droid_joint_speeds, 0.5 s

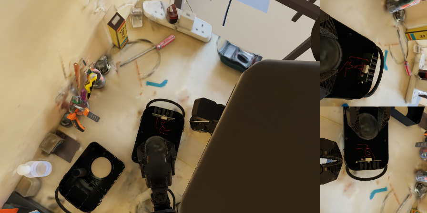R joints 46 -30 25 -138 -28 45 -34, 138 -126 127, 46 12 -88, 26 -97 1, 2. L joints 23 23 -36 -100 -9 15 -12, 213 -18 47, 43 -61 -66, -82 -58 0, 59. Camera 167 32 995, 9 -17 -98, -87 -50 0

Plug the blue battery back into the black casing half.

[0.18, -0.12, 0.10, 0.29, 0.29, -0.71, 0.13, 0.55, 0.00, 0.00, 0.00, 0.00, 0.00, 0.00, 0.00, 0.38]
